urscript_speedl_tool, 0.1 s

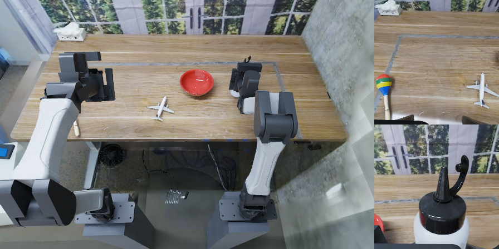R 249 739 722, 4 23 97, 100 0 -4, 58. L -287 589 501, -3 64 77, 100 -1 4, 73. Camera 835, 1 84 54, 100 -1 0

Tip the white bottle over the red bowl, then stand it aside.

speedl(in_tool([0.027, 0.002, 0.002, 0.00, 0.10, 0.01]), a=5) # right
rq_move(194) # right
speedl(in_tool([0.000, 0.000, 0.000, 0.00, 0.00, 0.00]), a=5) # left
rq_move(3) # left
